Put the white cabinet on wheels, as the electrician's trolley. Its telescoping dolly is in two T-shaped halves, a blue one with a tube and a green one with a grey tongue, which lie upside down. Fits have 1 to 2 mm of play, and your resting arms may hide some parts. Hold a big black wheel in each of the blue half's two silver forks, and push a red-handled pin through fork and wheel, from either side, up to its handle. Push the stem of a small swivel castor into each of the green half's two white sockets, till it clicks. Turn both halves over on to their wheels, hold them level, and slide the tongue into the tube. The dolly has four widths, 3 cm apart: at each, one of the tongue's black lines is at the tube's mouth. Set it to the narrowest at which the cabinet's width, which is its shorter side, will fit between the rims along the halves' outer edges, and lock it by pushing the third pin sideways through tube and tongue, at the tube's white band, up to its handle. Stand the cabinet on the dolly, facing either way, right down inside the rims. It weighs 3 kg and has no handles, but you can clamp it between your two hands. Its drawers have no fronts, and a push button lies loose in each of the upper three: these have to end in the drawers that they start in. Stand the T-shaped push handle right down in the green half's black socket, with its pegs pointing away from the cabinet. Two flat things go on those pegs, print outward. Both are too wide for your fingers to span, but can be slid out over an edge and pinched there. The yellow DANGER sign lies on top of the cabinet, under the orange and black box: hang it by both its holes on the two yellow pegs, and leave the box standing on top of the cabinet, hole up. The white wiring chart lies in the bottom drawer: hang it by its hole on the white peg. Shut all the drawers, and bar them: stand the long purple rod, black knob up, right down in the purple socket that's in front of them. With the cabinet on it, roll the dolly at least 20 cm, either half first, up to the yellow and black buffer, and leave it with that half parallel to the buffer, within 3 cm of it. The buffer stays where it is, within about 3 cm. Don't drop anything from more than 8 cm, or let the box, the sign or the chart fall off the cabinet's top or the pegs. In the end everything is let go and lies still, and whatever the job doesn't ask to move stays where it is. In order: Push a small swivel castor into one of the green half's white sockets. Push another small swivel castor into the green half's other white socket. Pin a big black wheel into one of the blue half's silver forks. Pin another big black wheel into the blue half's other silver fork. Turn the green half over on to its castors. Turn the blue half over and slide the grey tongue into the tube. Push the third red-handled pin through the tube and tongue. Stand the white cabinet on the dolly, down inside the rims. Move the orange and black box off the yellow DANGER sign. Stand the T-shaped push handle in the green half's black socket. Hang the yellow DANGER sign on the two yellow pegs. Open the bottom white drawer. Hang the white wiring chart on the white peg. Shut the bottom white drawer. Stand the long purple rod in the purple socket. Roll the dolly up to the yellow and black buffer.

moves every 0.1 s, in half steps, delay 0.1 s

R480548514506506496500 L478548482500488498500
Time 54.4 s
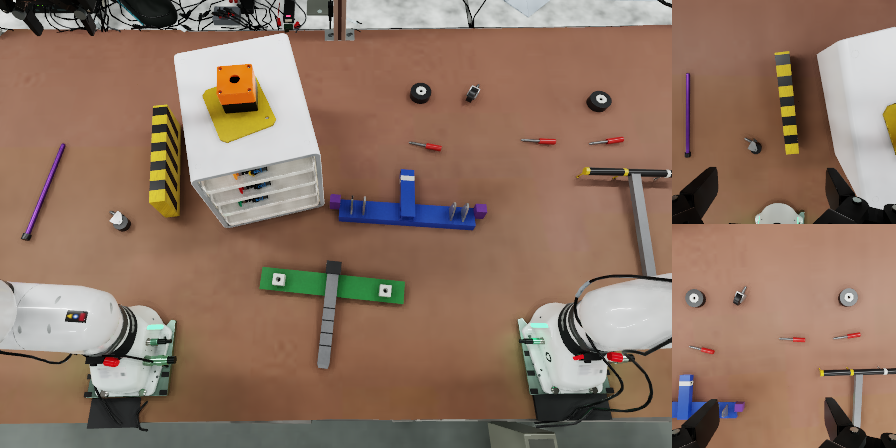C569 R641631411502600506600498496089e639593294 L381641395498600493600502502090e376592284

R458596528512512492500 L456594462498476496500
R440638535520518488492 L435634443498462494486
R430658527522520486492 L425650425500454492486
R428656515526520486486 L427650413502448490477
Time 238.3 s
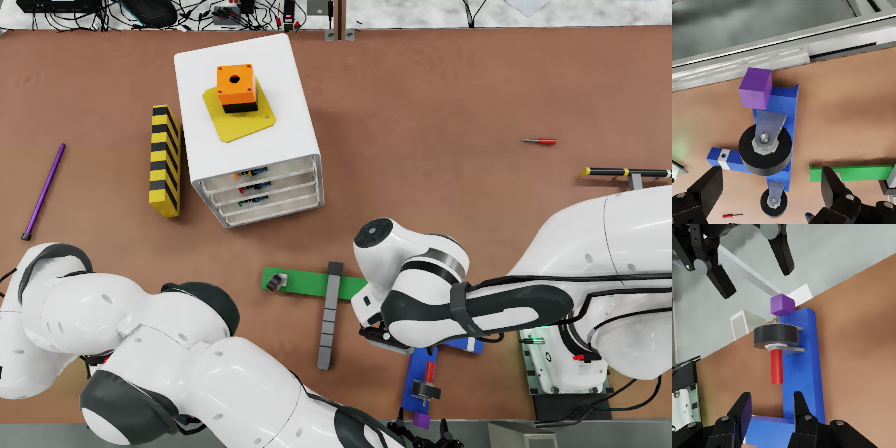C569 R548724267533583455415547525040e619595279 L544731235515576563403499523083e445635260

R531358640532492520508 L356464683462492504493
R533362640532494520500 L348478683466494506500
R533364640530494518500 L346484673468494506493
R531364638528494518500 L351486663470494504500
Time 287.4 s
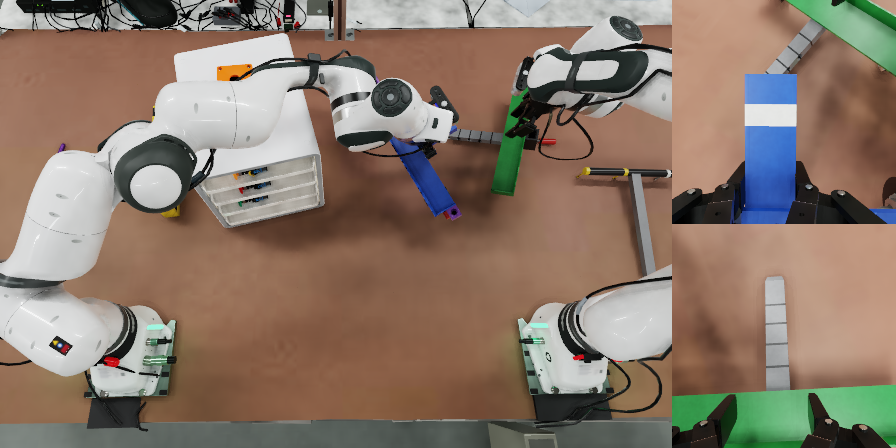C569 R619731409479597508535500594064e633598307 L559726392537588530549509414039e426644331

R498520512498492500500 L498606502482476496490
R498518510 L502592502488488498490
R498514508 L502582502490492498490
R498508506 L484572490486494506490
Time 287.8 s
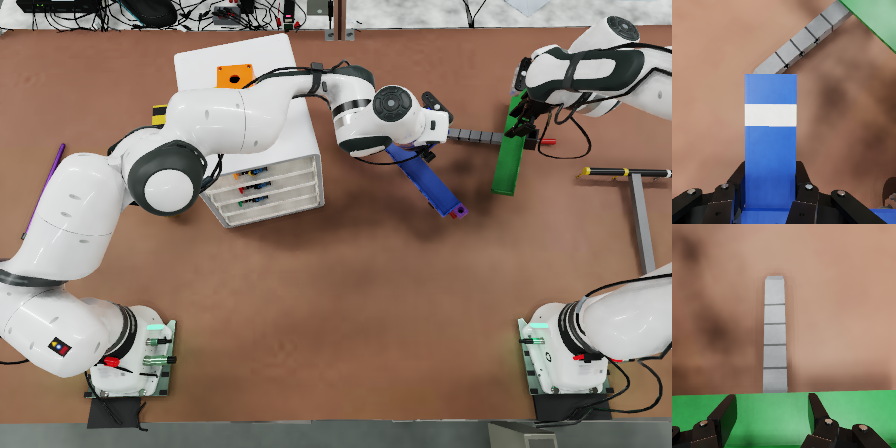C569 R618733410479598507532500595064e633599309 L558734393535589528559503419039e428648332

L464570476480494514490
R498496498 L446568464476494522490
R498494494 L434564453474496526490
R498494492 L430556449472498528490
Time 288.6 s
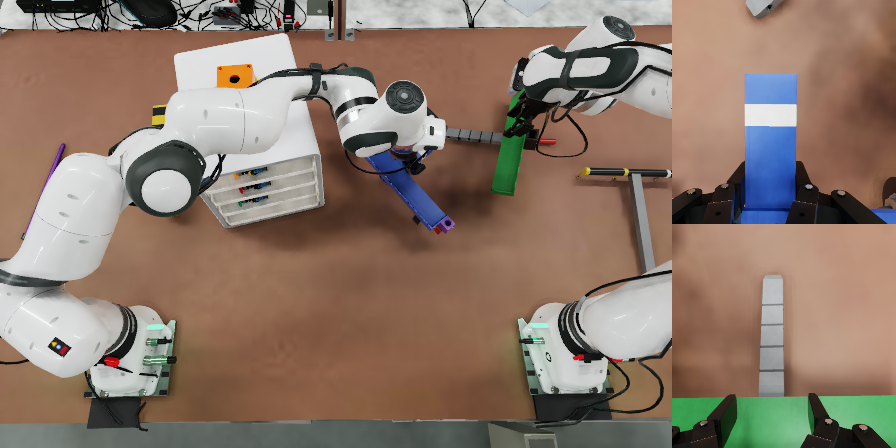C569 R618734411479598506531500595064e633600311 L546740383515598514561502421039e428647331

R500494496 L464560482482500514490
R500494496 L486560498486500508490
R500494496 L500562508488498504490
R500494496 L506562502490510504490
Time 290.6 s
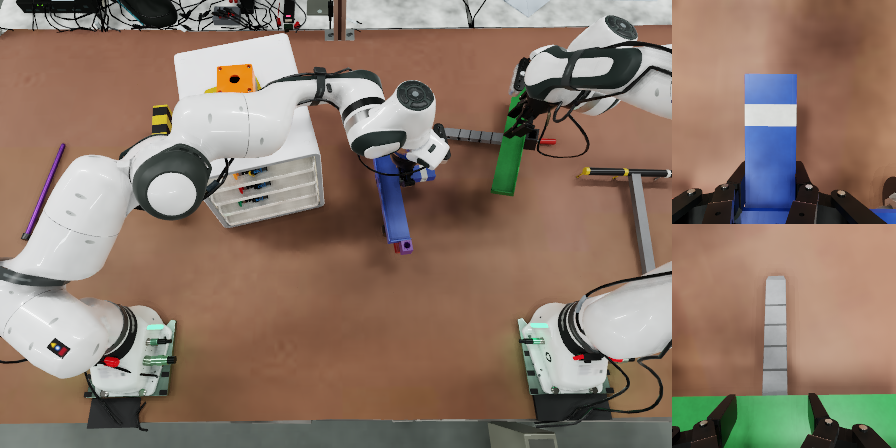C569 R618733410479598506531501595064e633599310 L546743376509599503513502401039e430651331

L490542502
L496528502
L502510500
L500506498
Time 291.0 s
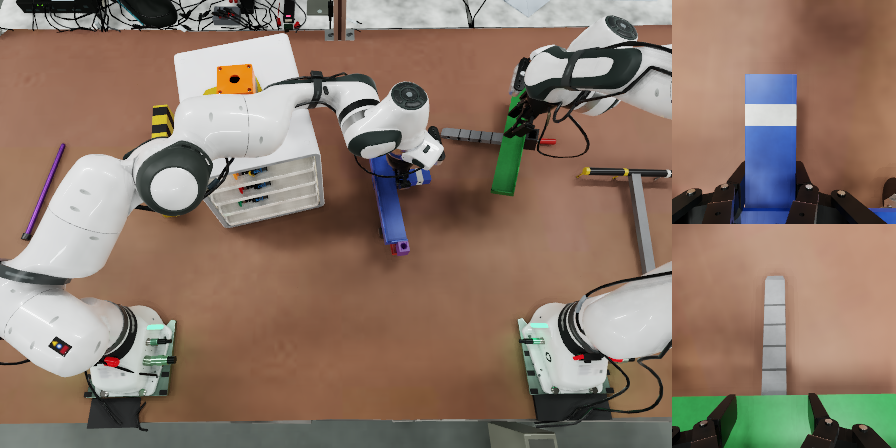C569 R618733410479598507532500595064e633599310 L545748376509600500513499401040e430654333

L498506498
L498506498
L498506498
L498506498
L498506498
L498506498
L498506498
L498506498
L498506498
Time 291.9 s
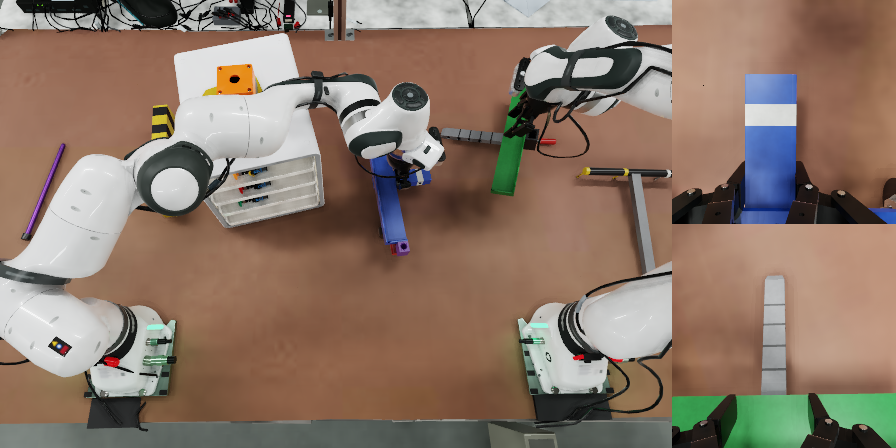C569 R618733410479598507532500595064e633599310 L545748376509600500513499401039e430654332

L498504498
L498504498
L498504498
L498504498
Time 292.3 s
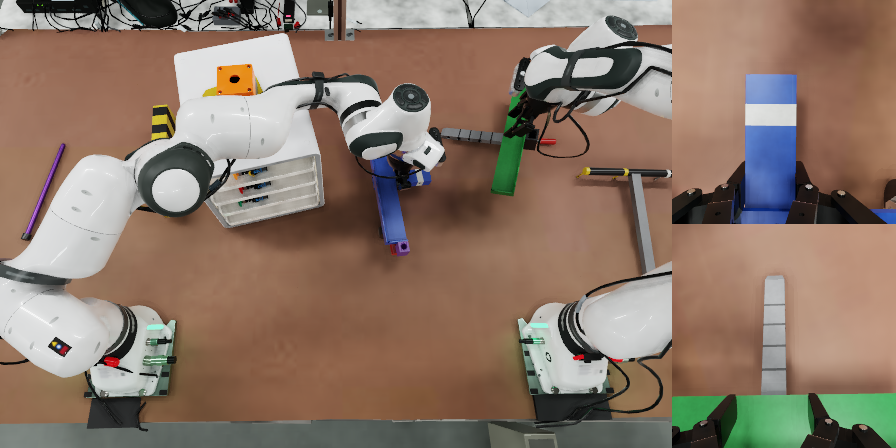C569 R618733410479598507532500595064e633599310 L545748376509600501513500401039e430654332

hold
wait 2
R490528502
R484550502500500502500
R478564504
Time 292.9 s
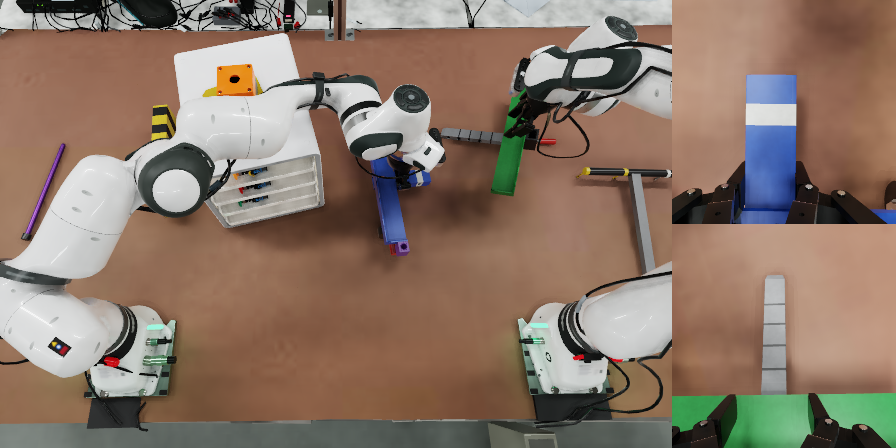C569 R618734410479598507531500595064e633599311 L545748376508600501513500401039e430654332

R474572508
R476570512
R478562514
R480552516
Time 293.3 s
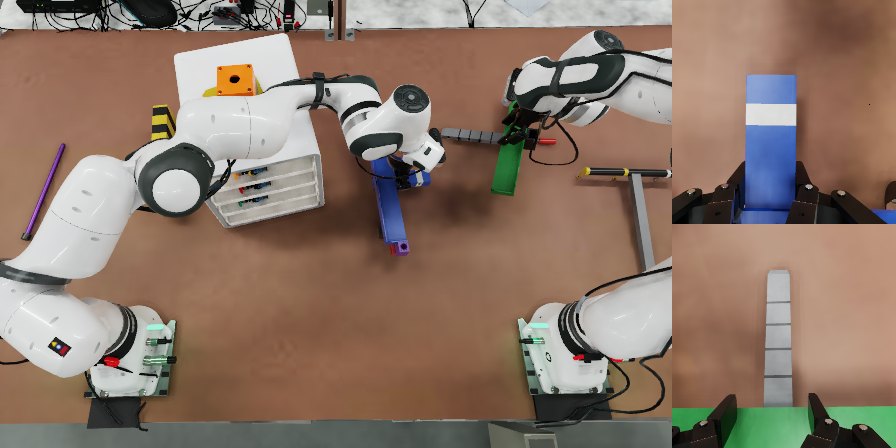C569 R616742409479598507531500595064e631601314 L545748376508600501513500401039e430654332

R482540518
R482538516
R484542514
R484544514496502504500
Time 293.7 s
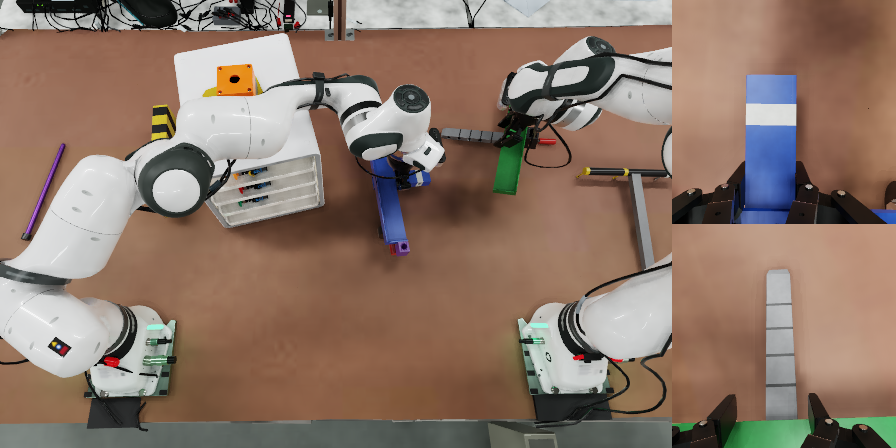C569 R615745409479597507531500595064e630603317 L545748376508600501513500401039e430654332

R486544518
R488536520
R490526522
R490520520
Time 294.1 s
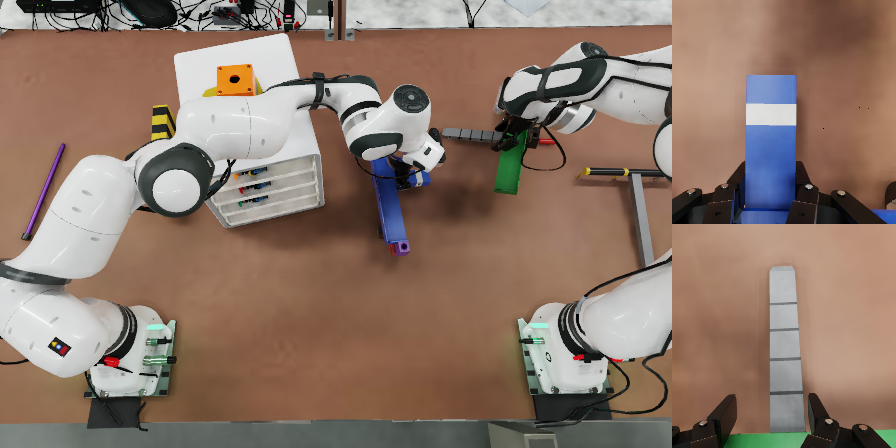C569 R614748409479598506531501595064e629604319 L545749376508600501513500401039e430654332

R490516520
R490516518
R490516518500502504460
R492514516500502502460
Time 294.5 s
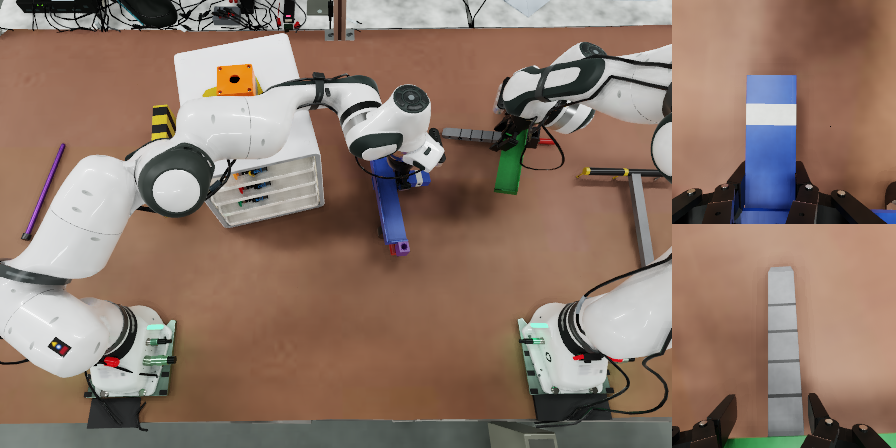C569 R614749409478597506532501595063e629605320 L545749376508600501513500401039e430654332

R494512512500500502460
R496508506500500500460
R498504500498500500470
R500504496498500500470
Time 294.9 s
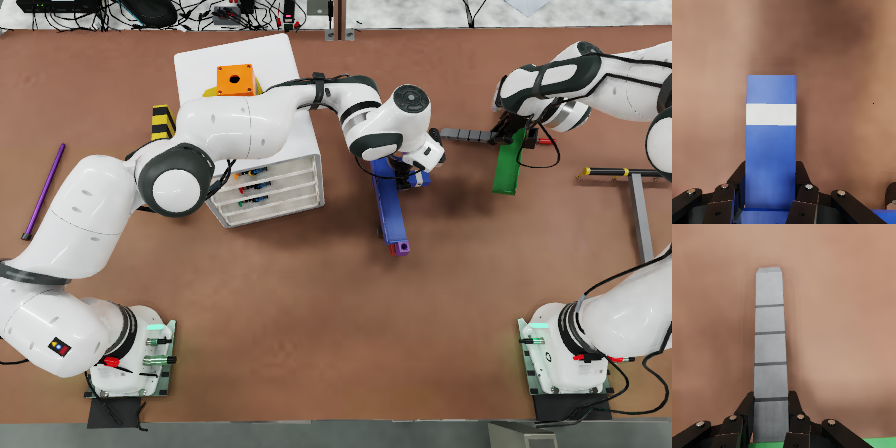C569 R613750412477597507532501595030e629606322 L545749376508600501513500401039e430654332

R500504496498500500470
R500504496
R500504496
R500504496
R500504496
R500504496
R500504496
R500504496
R500504496
R500504496
R500504496
R500504496
R500504496
R500504496
R500504496
R500504496
R500504496
R500504496
R500504496
R500504496
R500504496
R500504496
R498492482500494510490 L494494498
R496480470504488520490 L490488498
R498474454506482530490 L490488498
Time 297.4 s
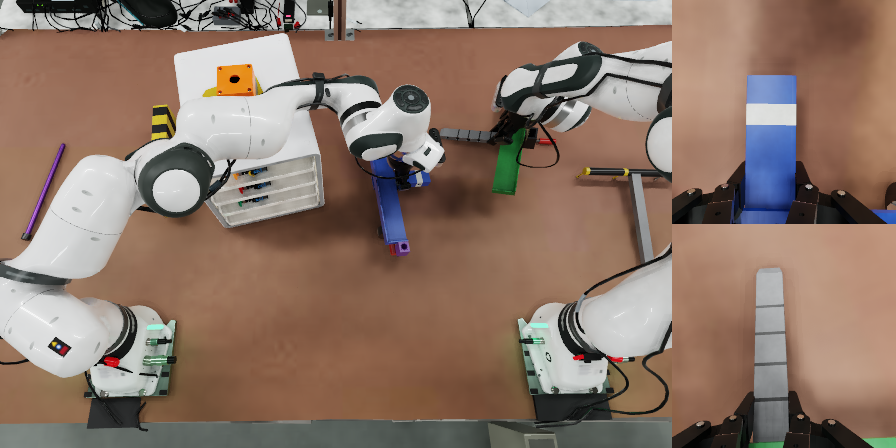C569 R613750412475597507531501595030e630606322 L545749376509600501513500401039e430654332

R503468438506478532490 L490488498
R505464424504476532490 L492488498
R503462410504474532490 L494488500
R495468396500472522490 L496488500
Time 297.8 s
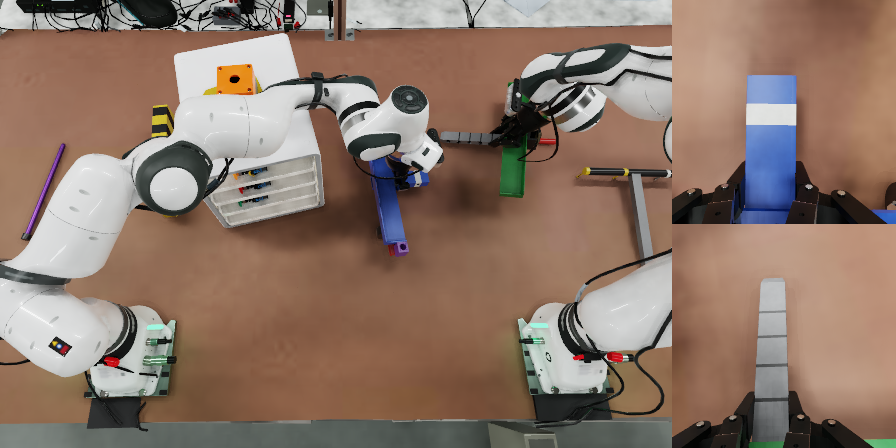C569 R613749409459591507520501598030e635605321 L544749376508600501513500401039e429653333

R489474384498468514490 L498488500
R483480378498466506490 L502488500
R481480374498464502490 L504488500
R481484384498470500490 L504488502
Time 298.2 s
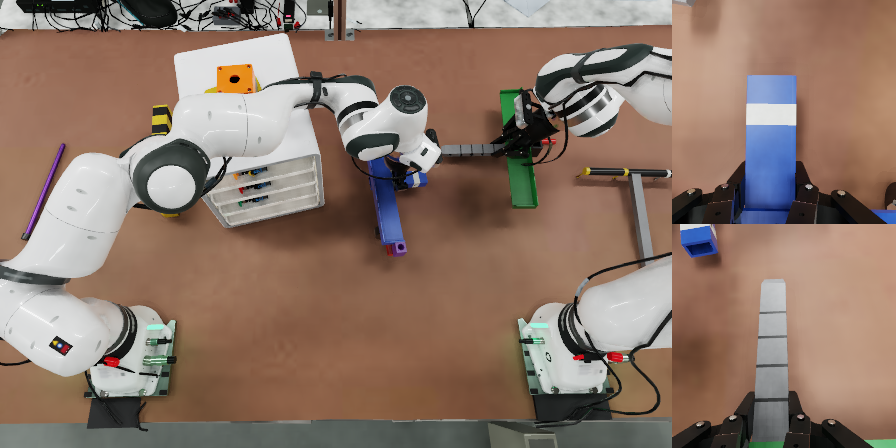C569 R611747399451587500504502600030e637603318 L543749375508600501513500401039e429653333

R483484396498474498490 L504490502
R483486418498482496490 L504490502
R481488434496488494490 L504490502
R480488446498492494490 L504492502
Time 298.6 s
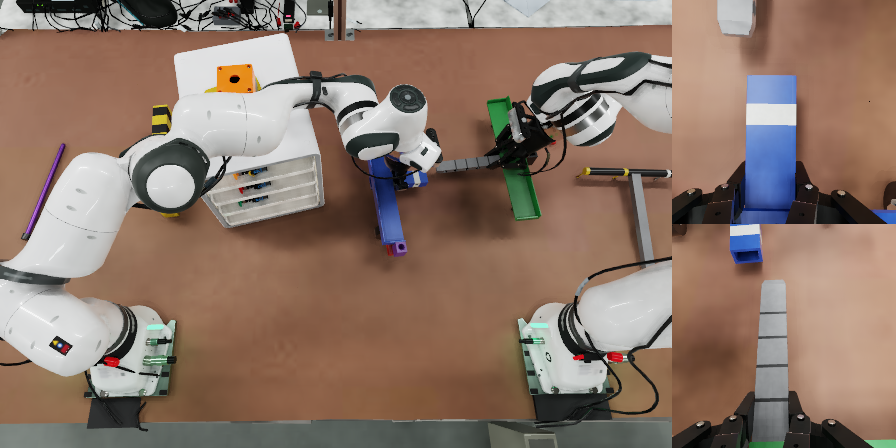C569 R606747390449586495493501600030e636601314 L543748375508600500513499401039e429652333

R478490454498496494490 L504492502
R488490460498498494490 L502494502
R496490466498500494490 L502496502
R502490470498502494490 L502496502
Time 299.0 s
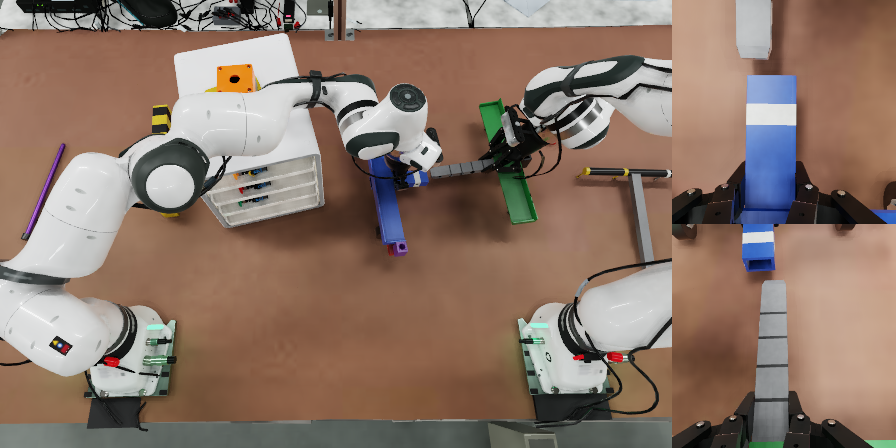C569 R602747387450586493489502599030e636600313 L543748375509600500513499401039e429652333

R506490472498502494490
R506490472498502494490
R506490472498502494490
R506488472498502494490
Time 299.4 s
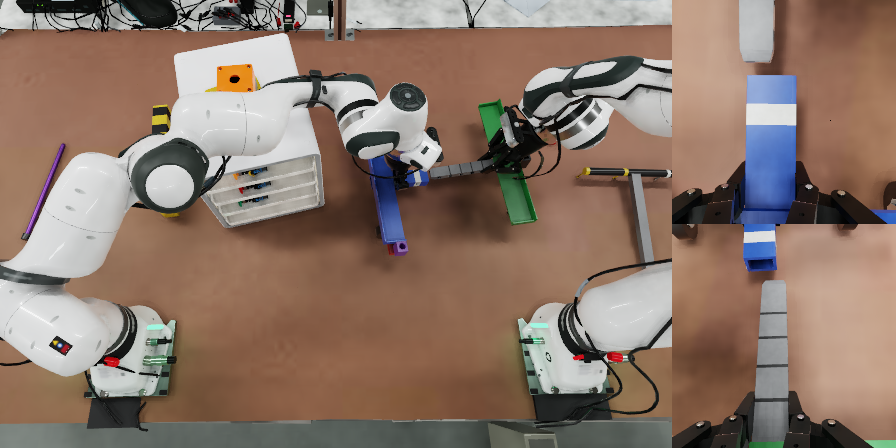C569 R602747387450586493489502599030e635600313 L543747375509600500513499401039e429652333

R506488476
R508488484
R506488496
R504490506
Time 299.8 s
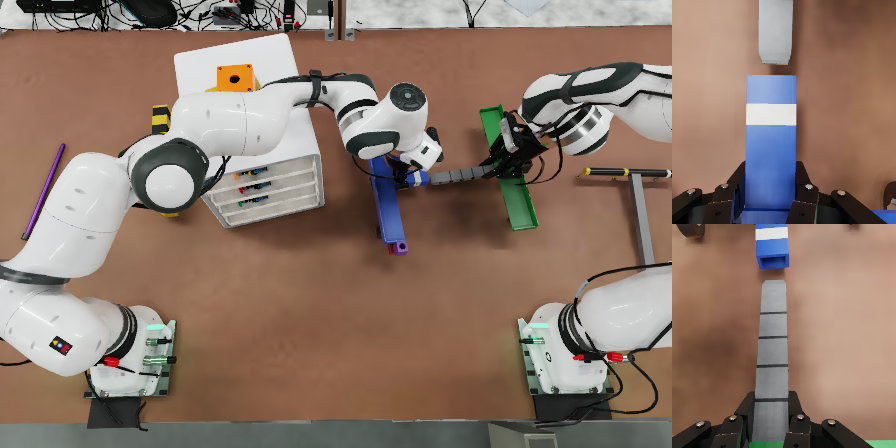C569 R602747382452587492490504599030e635599310 L543747375509600500513499401039e429652333

R502490514
R500490516
R500492516
R498492514
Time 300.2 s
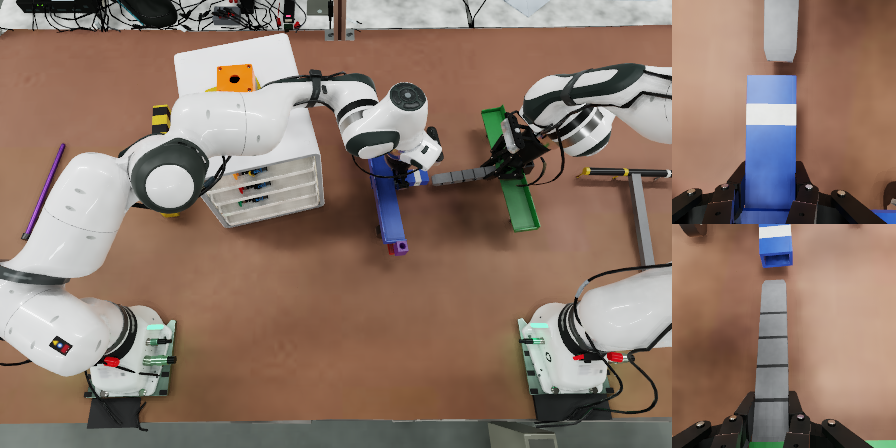C569 R603747382452588492490504599030e635599309 L543747376509600501513499401039e429652333

R496494512
R496496510
R496498506
L498504502
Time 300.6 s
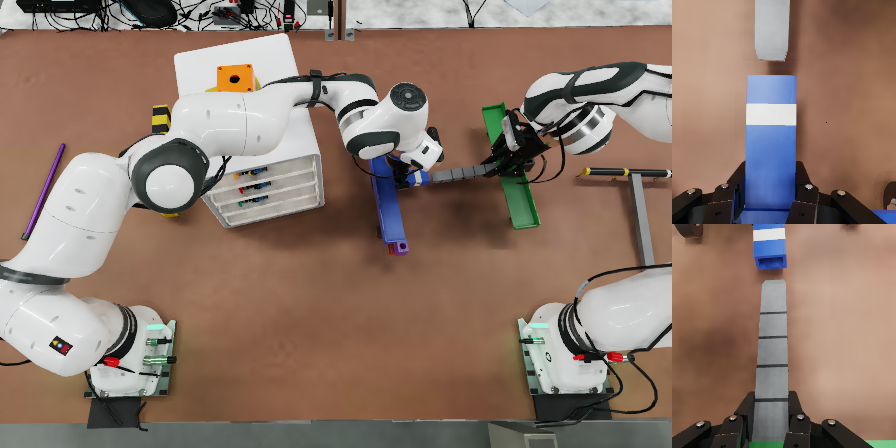C569 R603746383452588493491503600030e635598309 L544747375509600501513499401039e429652333

L498504502
hold
hold
hold
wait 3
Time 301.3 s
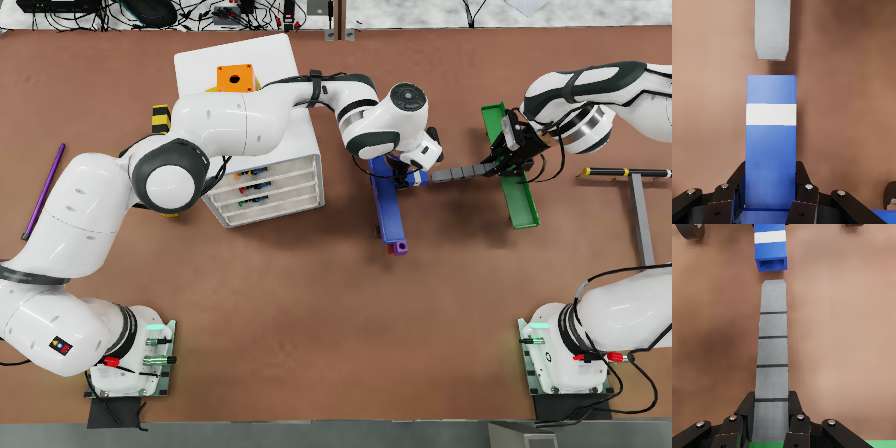C569 R603745383452587493490503599030e635598309 L543747376509600501513499401039e429652333

hold
L498498500
L496494500
L492492500
L490488500
L490488500
L488488500
L488488500
L488488500
L490488500
L490490500
L490490498
L490494496
L492498494
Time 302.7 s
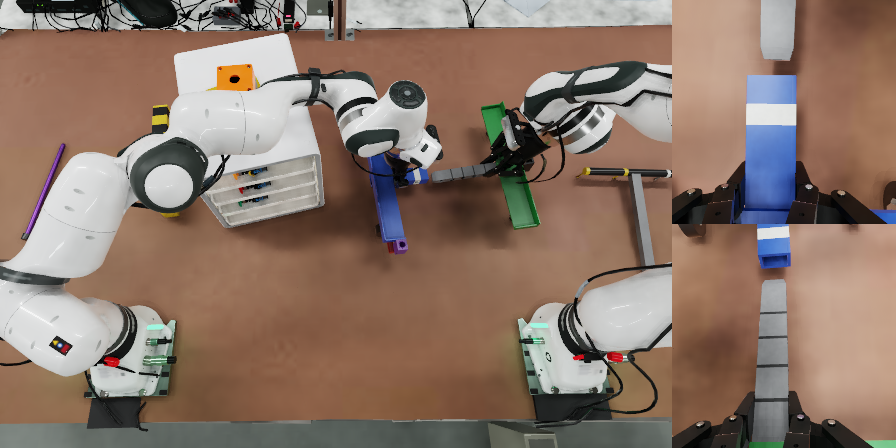C569 R603745383452587493490503599030e635598309 L543746376509600501514500401039e428651333

L494500494
L498502494
hold
L504500500
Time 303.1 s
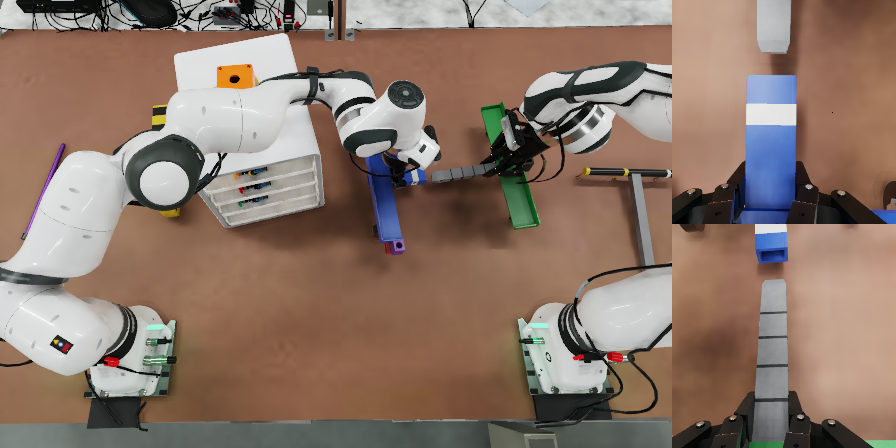C569 R603746383452587493490503599030e635599309 L541746376508600500513499401039e427650333

L506500502
L506500502
L506500502
L504500502
hold
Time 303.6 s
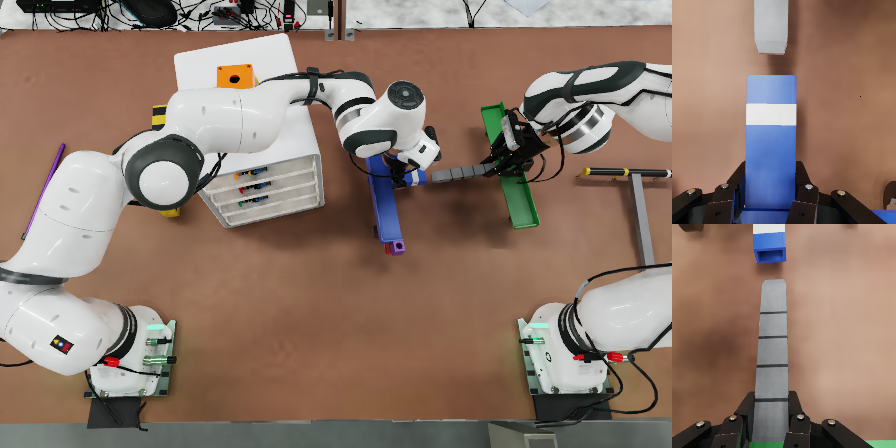C569 R603746383452587492490503599030e635599310 L541746375508600500513499401039e427650334

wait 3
L496496500
L490490500
L490490500
L492492498
